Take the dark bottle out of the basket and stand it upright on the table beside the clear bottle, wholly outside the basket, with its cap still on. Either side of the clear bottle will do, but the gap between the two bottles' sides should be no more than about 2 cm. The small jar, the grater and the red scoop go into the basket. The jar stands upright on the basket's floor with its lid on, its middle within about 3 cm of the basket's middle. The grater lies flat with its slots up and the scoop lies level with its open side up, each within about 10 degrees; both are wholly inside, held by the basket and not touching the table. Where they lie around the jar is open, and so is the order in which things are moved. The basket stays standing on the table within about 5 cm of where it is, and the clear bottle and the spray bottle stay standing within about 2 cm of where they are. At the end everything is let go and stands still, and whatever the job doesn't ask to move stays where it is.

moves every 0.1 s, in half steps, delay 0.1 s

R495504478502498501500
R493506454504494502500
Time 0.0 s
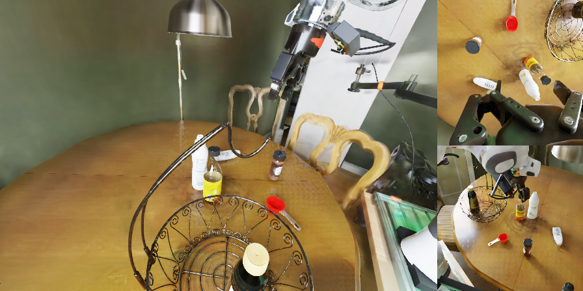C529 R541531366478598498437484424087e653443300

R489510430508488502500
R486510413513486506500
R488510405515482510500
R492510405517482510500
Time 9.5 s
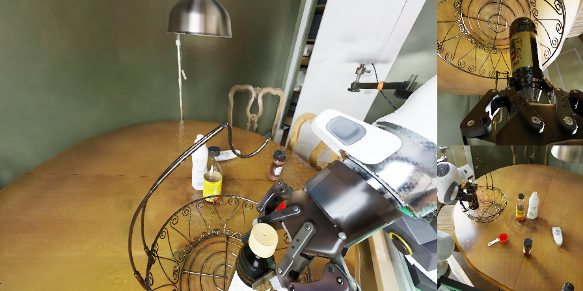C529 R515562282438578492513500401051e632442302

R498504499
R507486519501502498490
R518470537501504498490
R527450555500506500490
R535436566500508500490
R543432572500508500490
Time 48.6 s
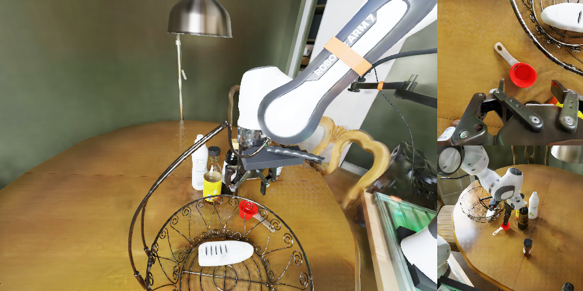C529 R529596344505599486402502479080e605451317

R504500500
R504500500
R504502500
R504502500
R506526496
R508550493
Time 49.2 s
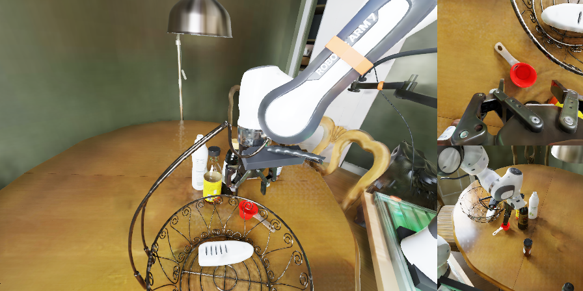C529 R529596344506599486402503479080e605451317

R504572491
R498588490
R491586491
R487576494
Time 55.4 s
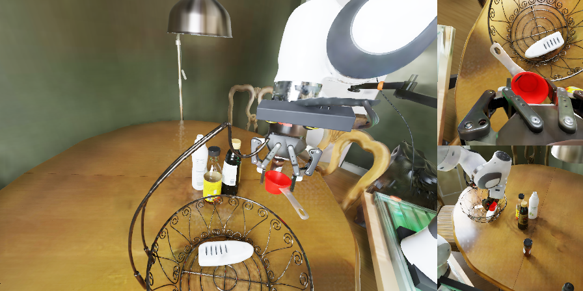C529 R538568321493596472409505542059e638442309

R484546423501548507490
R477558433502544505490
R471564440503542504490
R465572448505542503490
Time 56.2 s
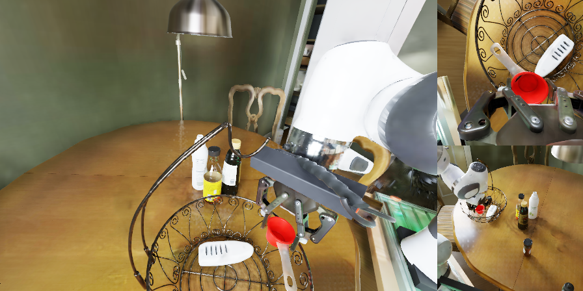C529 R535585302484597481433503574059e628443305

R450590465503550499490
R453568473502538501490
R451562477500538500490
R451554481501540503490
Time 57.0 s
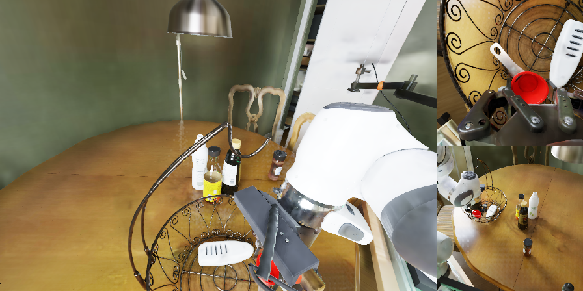C529 R530600295482598489466504594059e610448302

R463530498503522504490
R466528497502522505490
R467526500502522505490
R467526500502524505490
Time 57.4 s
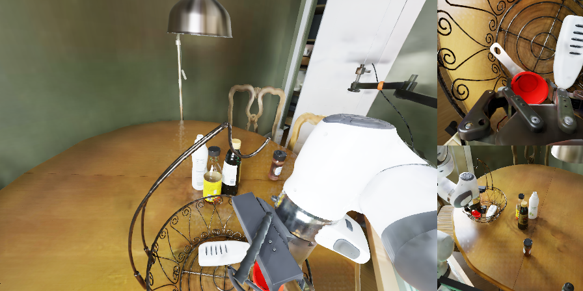C529 R529603293481598491477504597059e606450301

R468526498502524505490
R469526496504524506490e462524459
R470522499504518506490e466522464
R471518500504512506490
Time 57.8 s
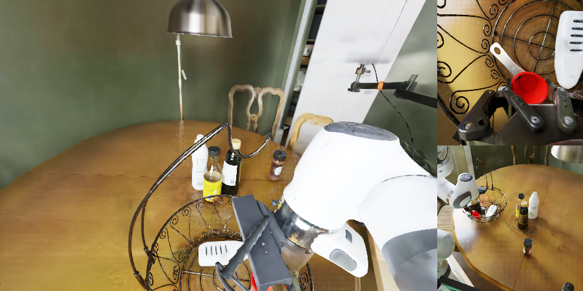C529 R528605293480598493486504599059e604451299

R471514504504508506490
R473512509502506505490
R474510512502506505490
R475510510502504505490
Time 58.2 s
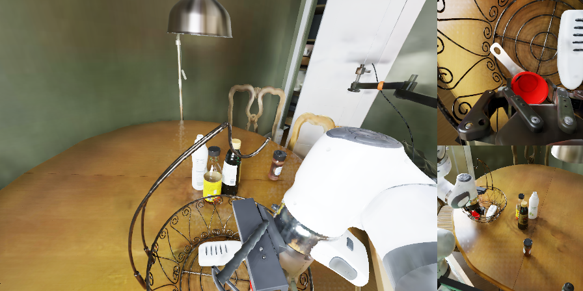C529 R527605292479598494489504599059e603452296

R480510508
R487510505
R493506501
hold
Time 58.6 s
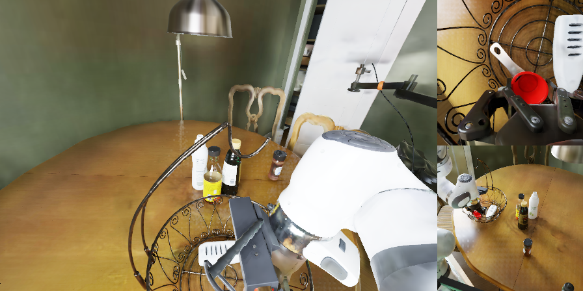C529 R525607293478597496491502600059e601453295

hold
R503496499
R503496499
R502496501
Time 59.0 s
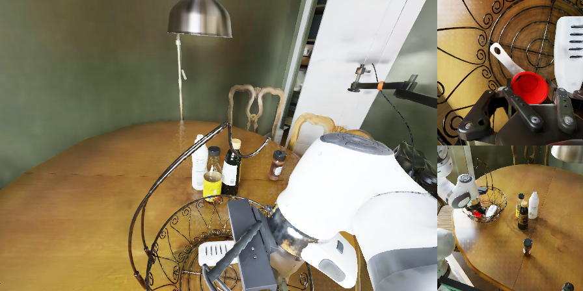C529 R525607293477597495490502599059e600454295

R503496499
R503496499
R503496499
R503496499
R503496499
R503496499
R503496499
R504496500
R504498500
R506498501
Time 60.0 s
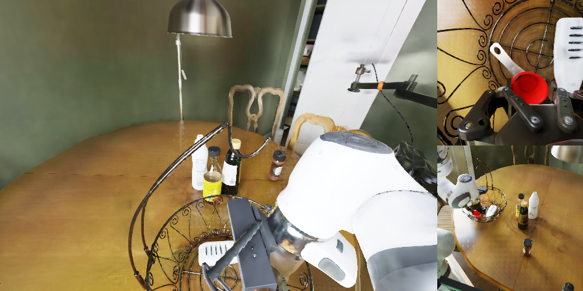C529 R524607293477597495490503599059e600454296

R506500501
R506500501
R504500500
hold
hold
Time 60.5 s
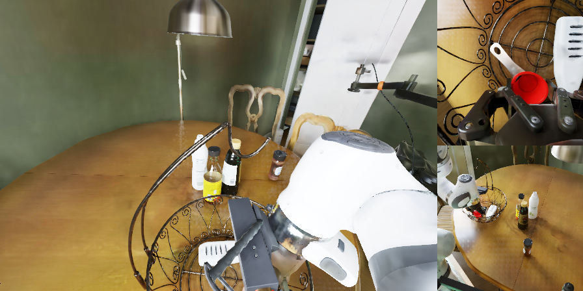C529 R525607293477597495490503599059e601453296

hold
hold
R500500500500500500514
R500500500500500500513
R500500500500500500513
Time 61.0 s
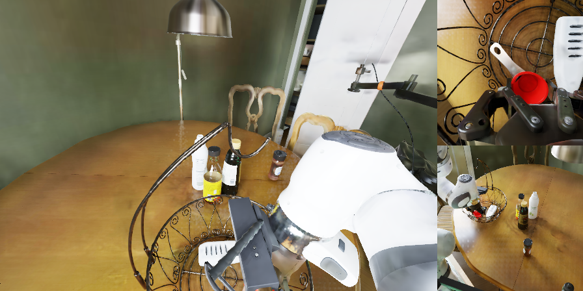C529 R525607293477597495490503599062e601453296

R500502500500500500506
hold
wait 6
R504482506503488495500
R510464511504476491500
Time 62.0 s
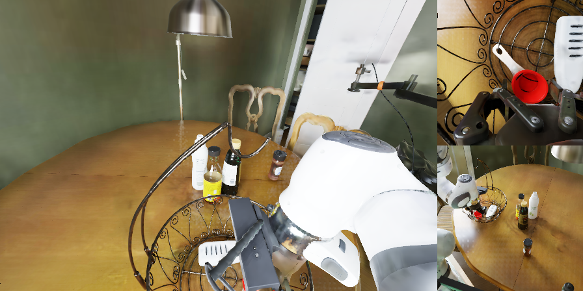C529 R525607293477597495489503599071e602453296

R518438518505468494500
R525416521507464499500
R536406526505464504500
R546404529503466508500
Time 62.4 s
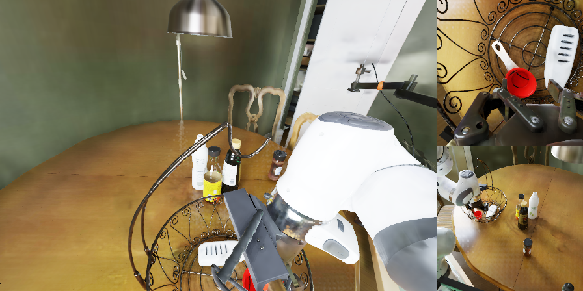C529 R525600297479598496474498596071e608450298

R552408534500468509507
R556412540500468509507
R556420549503464504505
R556426558504462500500
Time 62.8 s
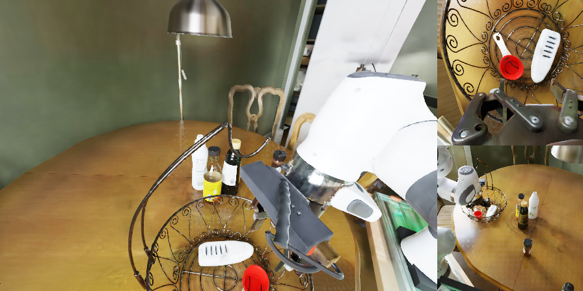C529 R531586303475597494457494590078e625444307

R554438568509460491500
R553448574512460484500
R549464579518460477500
R542474580522460473500
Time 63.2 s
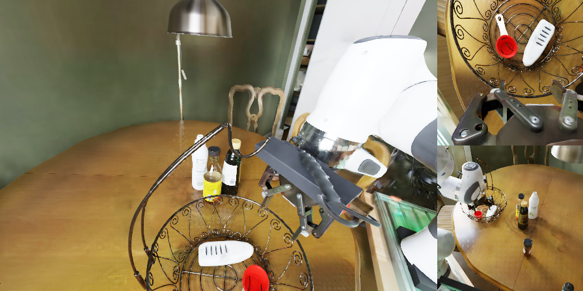C529 R538580312480598494442493581078e638442313

R534484583526462468500
R526490585529464467500
R521496590532466466500
R519502594534466465500
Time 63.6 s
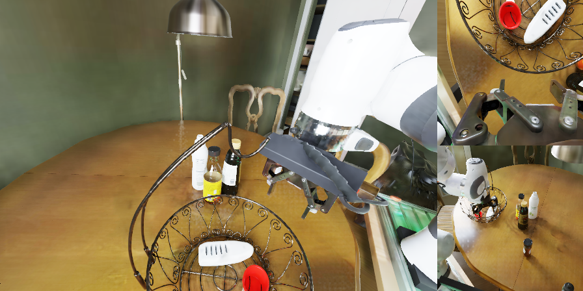C529 R544577322495600503427494568078e642442314

R519506598539468465500
R518510602541468466500
R517510603542468469500
R517508608542468469500
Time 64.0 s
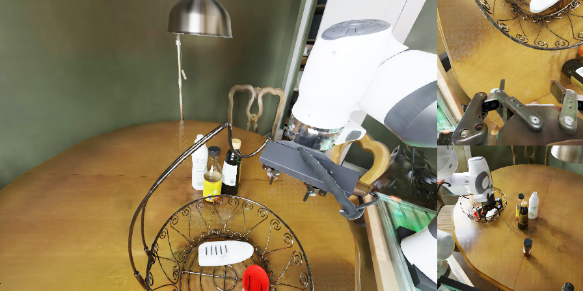C529 R550578334508598519416496555078e639442313

R518506611540468473500
R518504611539470474500
R518502611537472478500
R518498611538472481500
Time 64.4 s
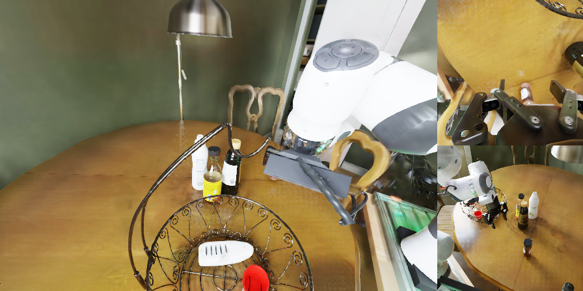C529 R555579350515590540408498539078e635442313

R519496609535474483500
R520498605533476487500
R515500576524484492500
R516500568520486494500
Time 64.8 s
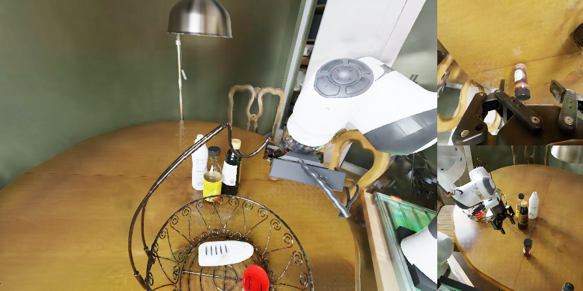C529 R558578364515582555404500526078e633443313

R513500562518486495500
R513500562517488497500
R511502552513490500500
R508502544511492501500
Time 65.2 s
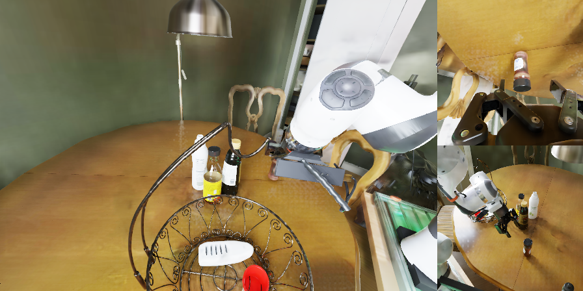C529 R560578370514578561402501521078e633443314

R504502538508492502500
R502504532507492503500
R501504529505494503500
R500504527505494504500
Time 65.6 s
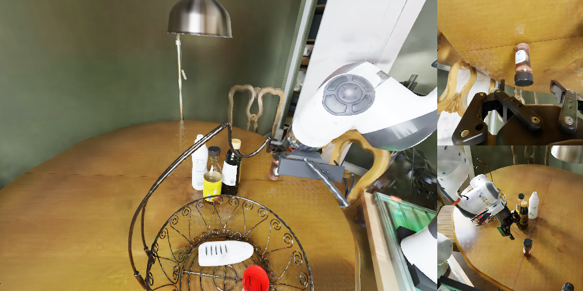C529 R562577375513575564402502518078e633443314

R500504527505494504500
R499504526505494504500
R498506523503494504500
R497506516503496504500
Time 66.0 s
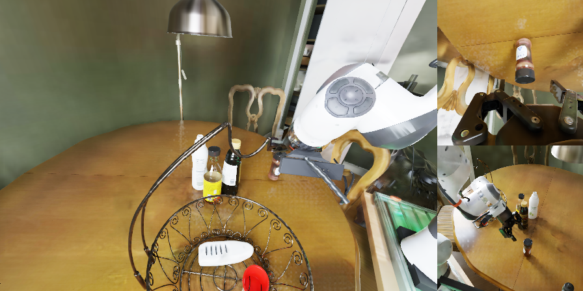C529 R563577378512574566401502516078e633443314

R494506513
R494506508
R494506508
R494506508
R494506508
